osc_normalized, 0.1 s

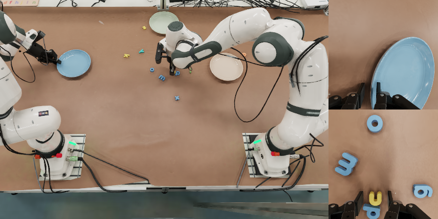R 455 -48 18, 0 0 -100, 99 -13 0, 46. L 518 641 21, -1 -53 -85, 0 -85 53, 24. Camera -264 29 1087, 40 -2 -92, -2 -100 1

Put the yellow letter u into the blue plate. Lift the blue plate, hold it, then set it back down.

[-0.006, -0.012, -0.006, 0.005, 0.007, 0.027, -0.04, 0.000, 0.000, 0.000, 0.000, 0.000, 0.000, 0.48]
